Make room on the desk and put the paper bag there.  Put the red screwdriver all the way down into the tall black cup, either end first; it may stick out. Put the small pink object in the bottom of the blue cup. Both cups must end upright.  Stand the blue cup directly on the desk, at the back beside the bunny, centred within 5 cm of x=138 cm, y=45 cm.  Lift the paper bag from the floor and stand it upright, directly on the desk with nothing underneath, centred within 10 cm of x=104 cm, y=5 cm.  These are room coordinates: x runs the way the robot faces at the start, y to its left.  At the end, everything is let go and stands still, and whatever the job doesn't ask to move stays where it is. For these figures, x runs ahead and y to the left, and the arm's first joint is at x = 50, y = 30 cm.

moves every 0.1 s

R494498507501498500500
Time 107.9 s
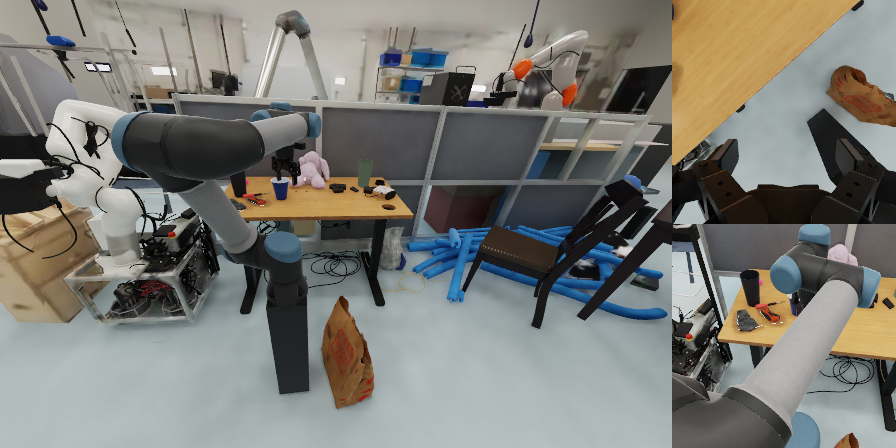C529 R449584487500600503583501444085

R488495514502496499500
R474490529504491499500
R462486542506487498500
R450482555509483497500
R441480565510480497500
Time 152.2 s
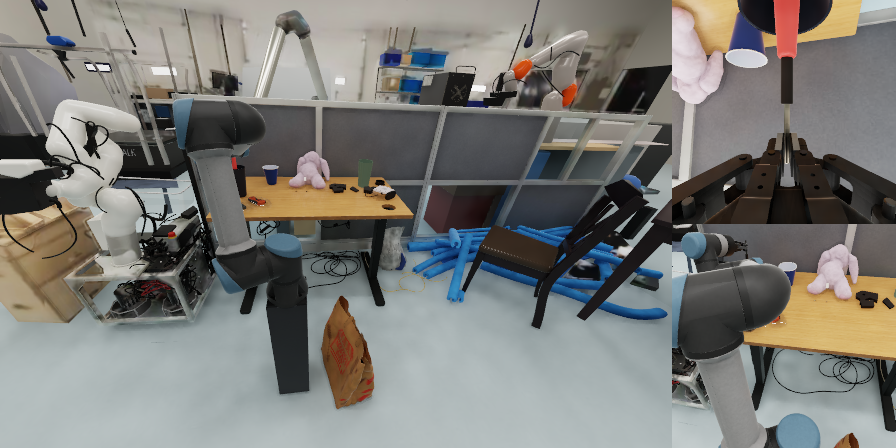C529 R364557562513537592401500514005

R504580518
R505579516
R505576514
R504565510
R503554507
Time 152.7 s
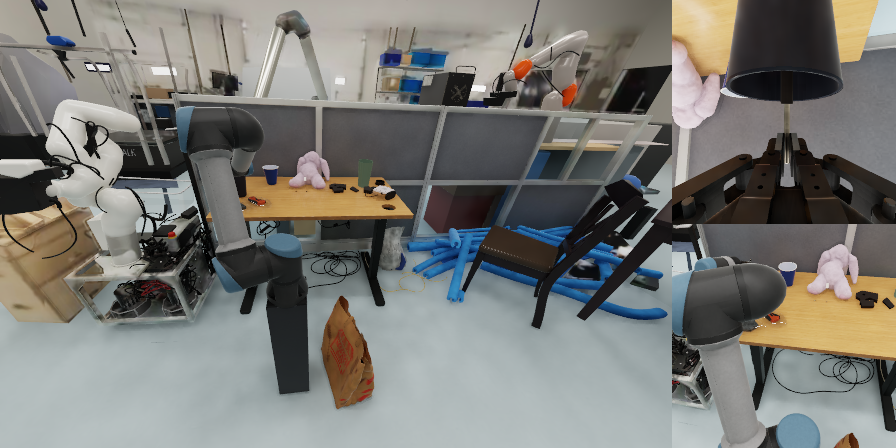C529 R365579566513537592401500514005

R503540505
R502529503
R502518502
R502511502
R502506502
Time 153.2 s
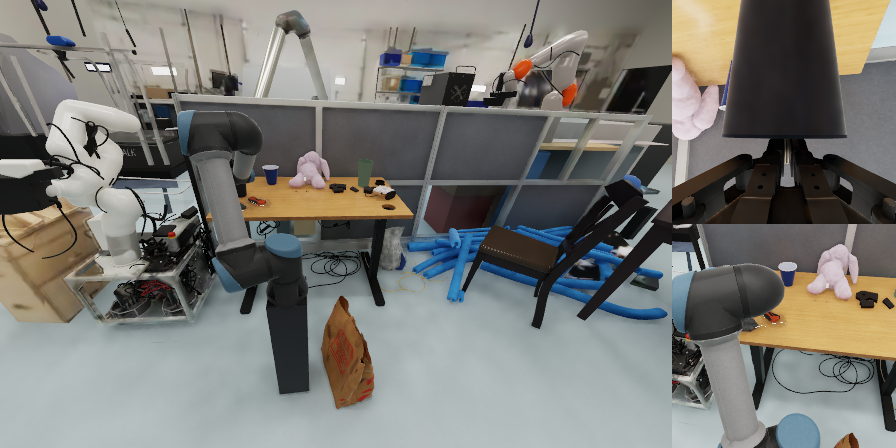C529 R365588567513537592401500514005

R502504502
R502502501
R502501501
hold
hold
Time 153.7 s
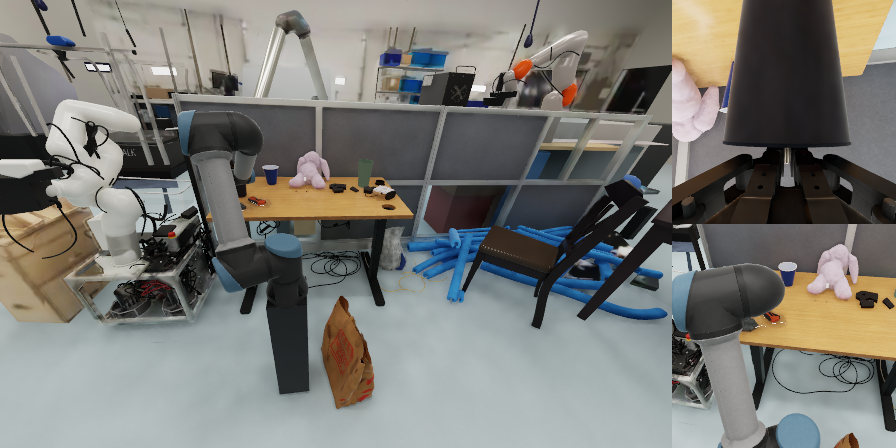C529 R365588567513537592401500514005

R500499500500500500517
R500499500500500500517
R500499500500500500517
R500499499500500500517
R500499499500500500508
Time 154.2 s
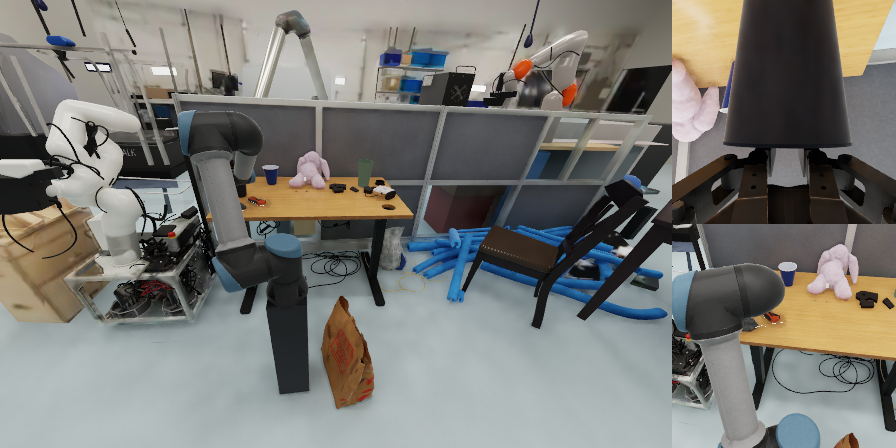C529 R365589567513537592401500514022

R500499500
R499499500
R499498500
R500498500
R499498500
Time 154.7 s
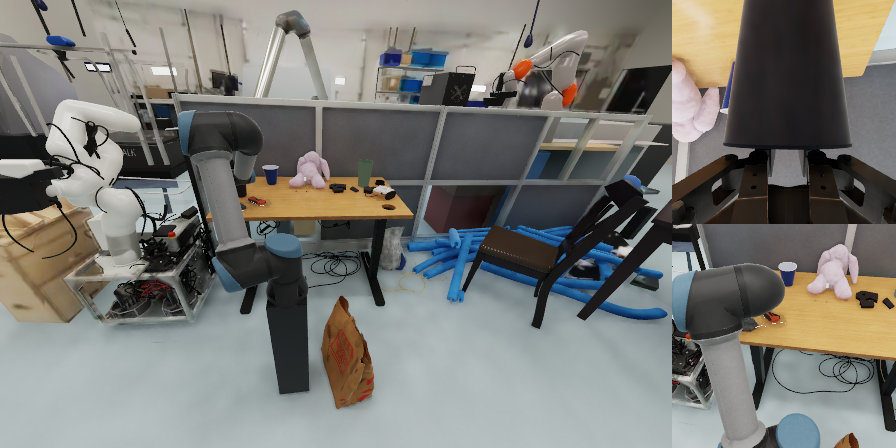C529 R365589567513538592401501514022

R499498500
R499498500
R499498500
R499498500
R500498500
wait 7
R499488496
R499478493
R505467487500502503500
R510460482499504505500
R525464475497510510500
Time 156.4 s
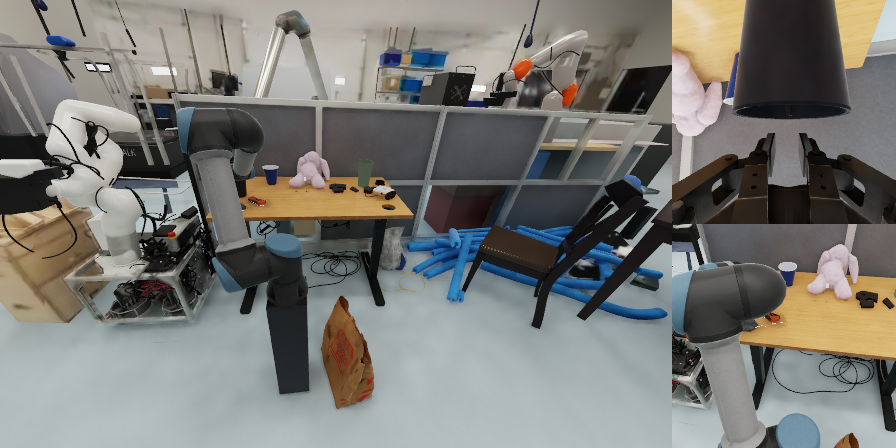C529 R367581565514538592401498516022

R538472470495515513500
R558483462493523520500
R575492456491530525500
R589499451489535529500
R597503447488539532500
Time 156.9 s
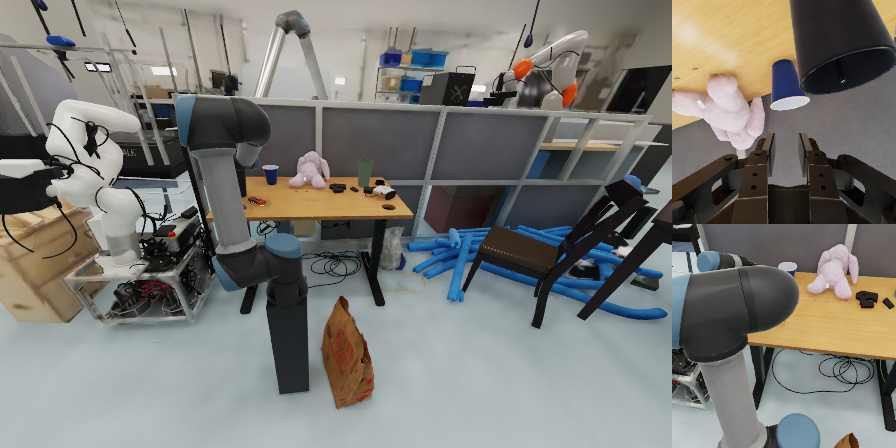C529 R384575554526549583410480539022

R602507445488540532500
R604511443488540533500
R604516443488539532500
R603519442488539532500
R602524442489537531500
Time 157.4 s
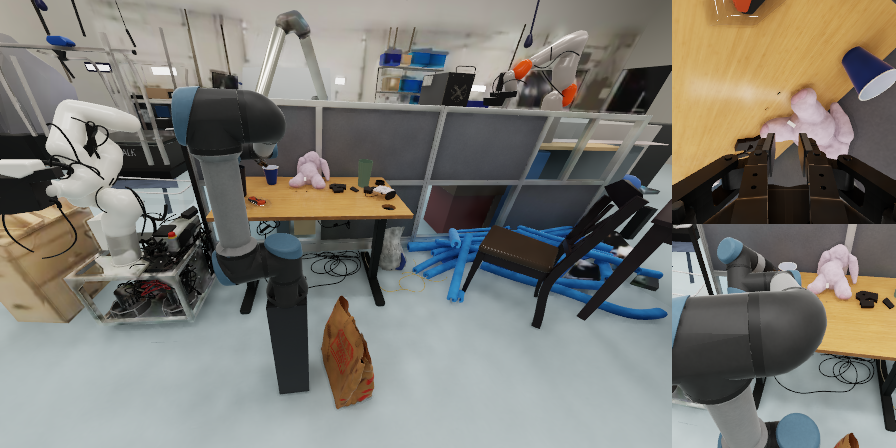C529 R415578538536569563444461573022

R601527442489537530500
R599531443489535529500
R598534444489534529500
R597536444490533528500
R596537444490533528500
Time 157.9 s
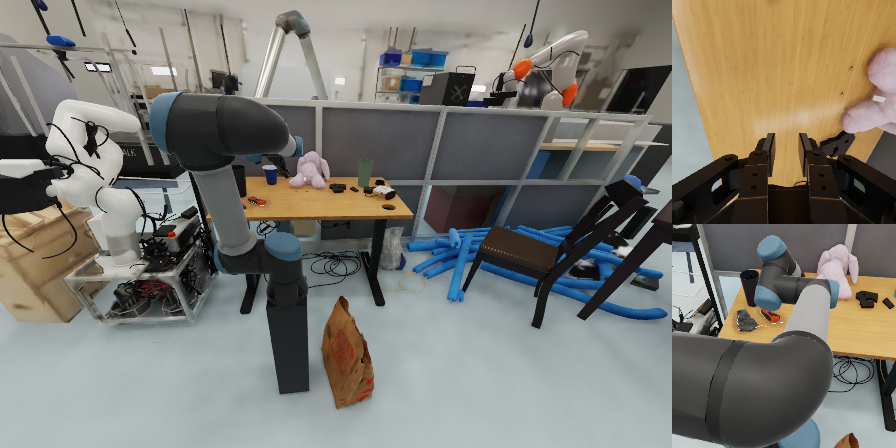C529 R446586521531585542487460591022

R596538444490533528500
R595538445490533528500
R595538445490533528500
R595537445490532528500
R593540445491532527500
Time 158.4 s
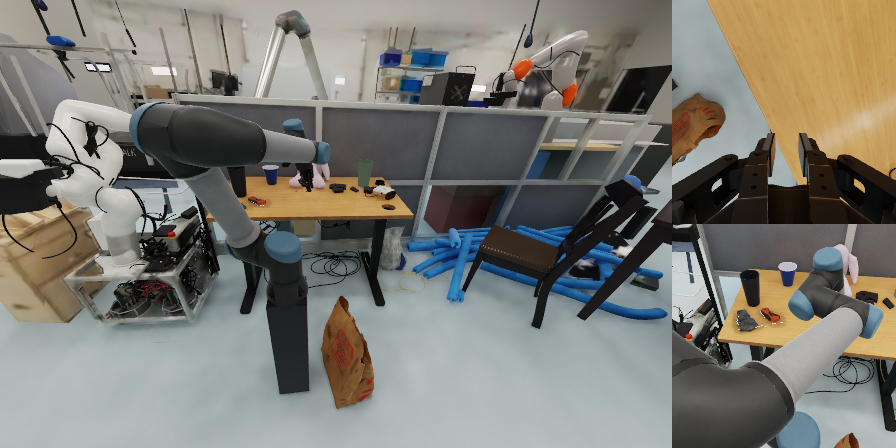C529 R475597505517595524529472591022

R592542445491531527500
R587550444492530526500
R583556444492528524500
R576566444493525522500
R569573445493523520500
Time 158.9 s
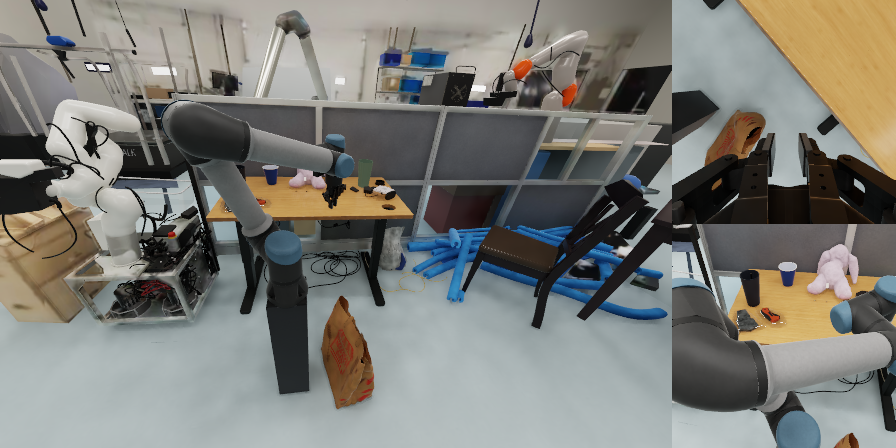C529 R502611489498599514560490579022

R560582446494519518500
R552589447495517515500
R543595449496514513500
R536599450497511511500
R530601449497510510500
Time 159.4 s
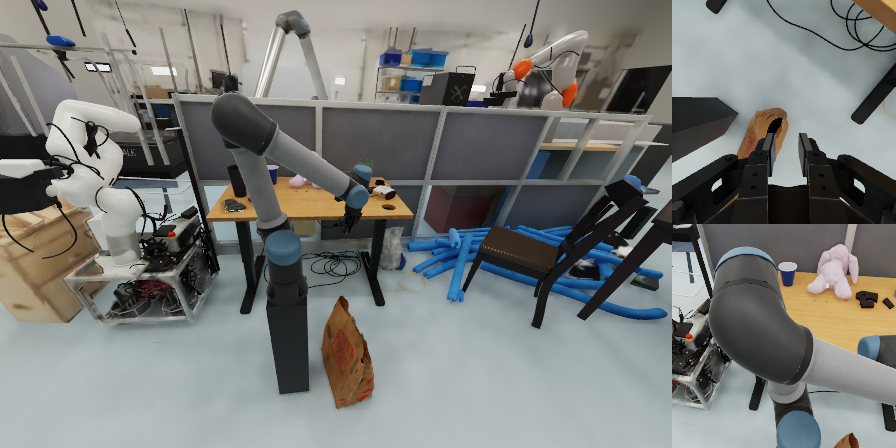C529 R518637474485598510573504568022

R526602449497509509500
R522603447497509509500
R519603445497509508500
R515602443497509509500
R512601441497509509500
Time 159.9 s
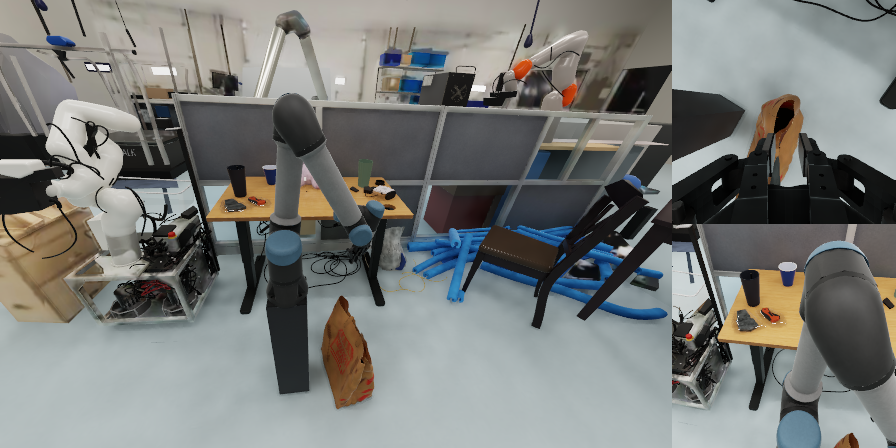C529 R526668458478597509579512561022

R508600439497509509500
R506599438497510509500
R503592441497509508500
R501585445498508508500
R500570455498507507500
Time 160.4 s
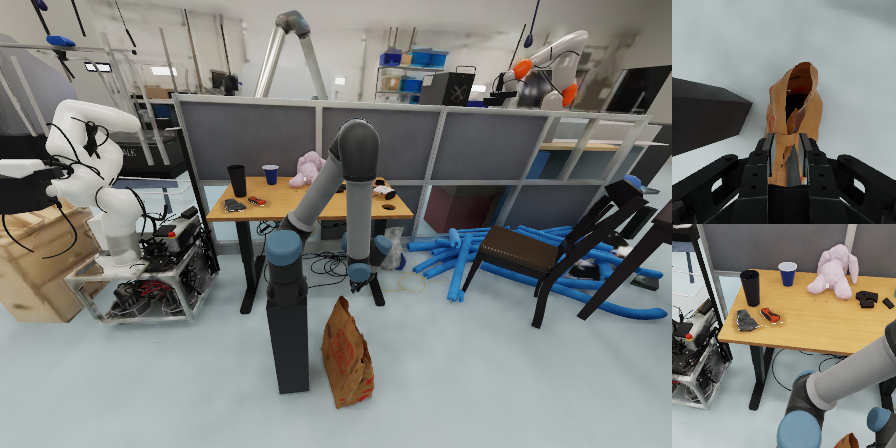C529 R529696441471595509583520552022

R499557463499506505500
R499541474499504504500
R499529481499503503500
R498518488
R498511493
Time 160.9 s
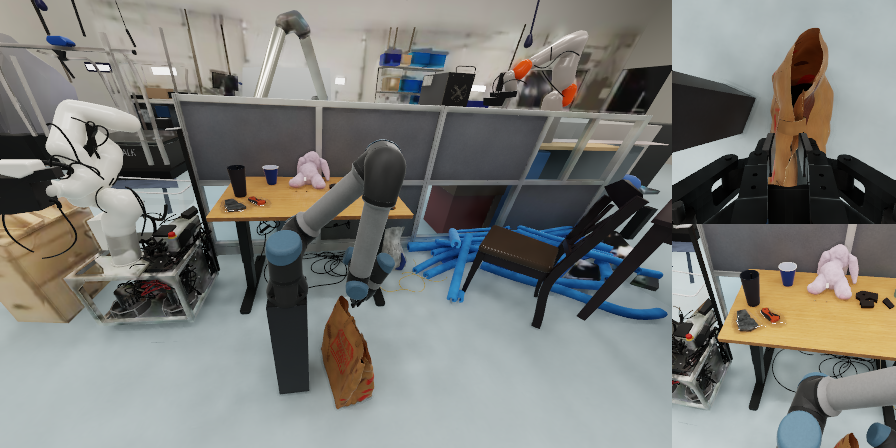C529 R530708433468594510584524549022

R498506496
R498504498
R498503499
R498502499
R498502499
R498501499
R498501499
R498501499
R498501500
R498501500
R498501500
R498501500
R498501500
R498501500
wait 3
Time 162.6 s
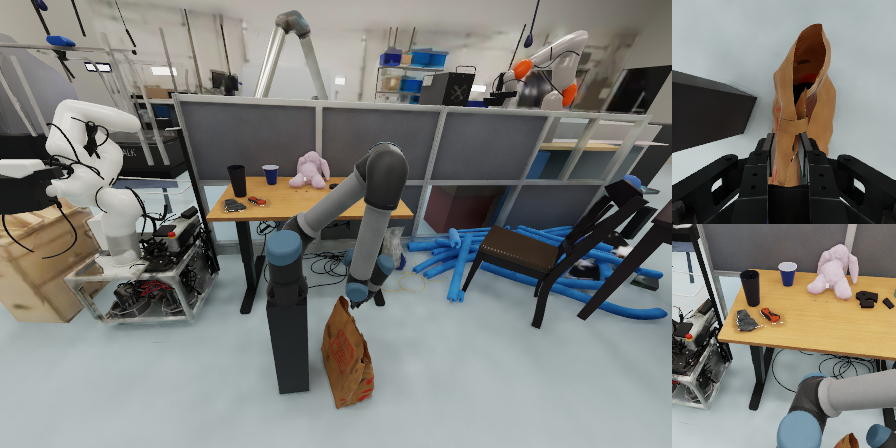C529 R529709432467594509584524548022

hold
hold
R502509492498499499540
R504517485496499497540
R503536476494499496540
R503552469492498495540
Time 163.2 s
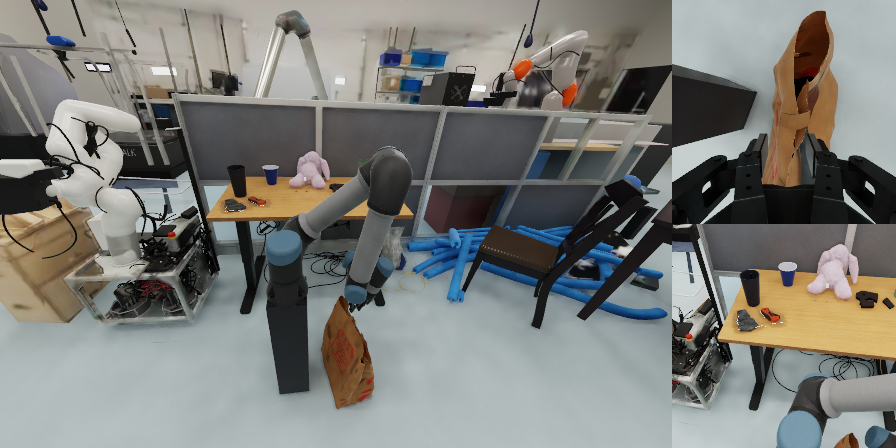C529 R529713429469595507584525548043

R498562472493499495540
R493568478494499496530
R490562486496499498518
R489554492498499499518
R490541496499500499508
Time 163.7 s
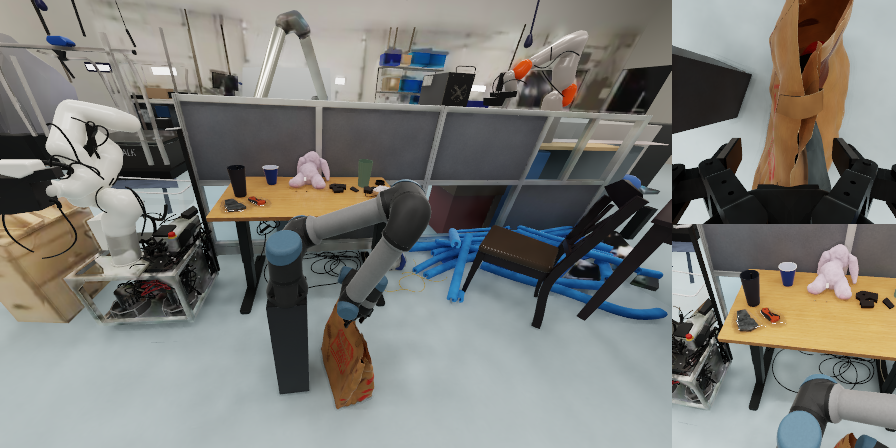C529 R527731423471596501584525548080

R493530498
R496519499
R498511499
R500506499
R501503499
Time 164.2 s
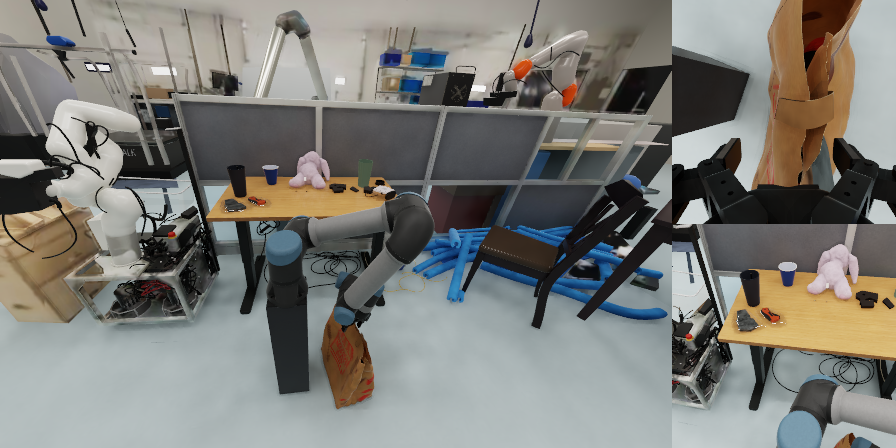C529 R526737423472596501585524548080

hold
hold
hold
hold
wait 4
R500499500500500500460
